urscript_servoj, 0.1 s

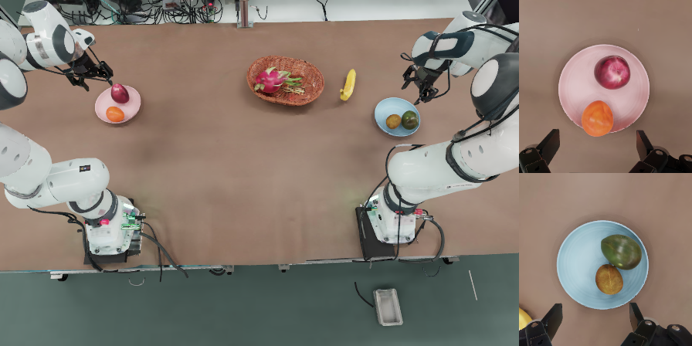R joints -5 -11 -13 -149 1 135 50, 392 -635 171, -6 8 -100, -93 -38 3, 76. L joints 11 -2 -5 -138 -4 136 -4, 472 581 174, -3 -5 -100, 27 -96 4, 85. Camera -301 -8 1137, 37 -2 -93, -4 -100 1
servoj([-0.0903, -0.1889, -0.2267, -2.6043, 0.0192, 2.3506, 0.8752]) # right
rq_move(27) # right
servoj([0.1955, -0.0361, -0.0865, -2.4126, -0.0635, 2.3791, -0.0741]) # left
rq_move(1) # left

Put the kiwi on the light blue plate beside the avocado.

servoj([-0.0900, -0.1912, -0.2259, -2.6005, 0.0149, 2.3530, 0.8795]) # right
